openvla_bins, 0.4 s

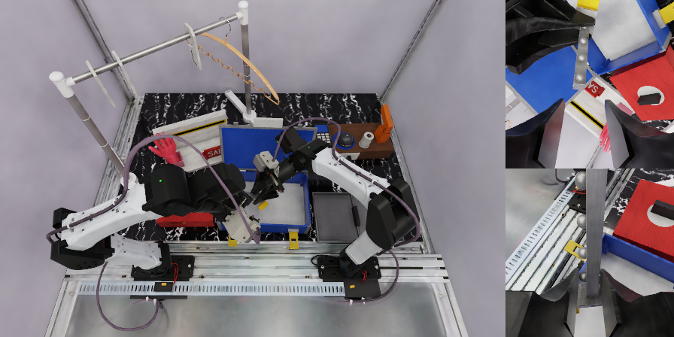R 6 86 820, -84 55 2, -47 -73 49, 21. L -60 63 719, 43 16 89, -61 77 16, 43. Camera 947, 0 -50 -86

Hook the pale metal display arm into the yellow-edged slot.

128 128 128 129 129 128 25 143 133 130 132 131 144 128
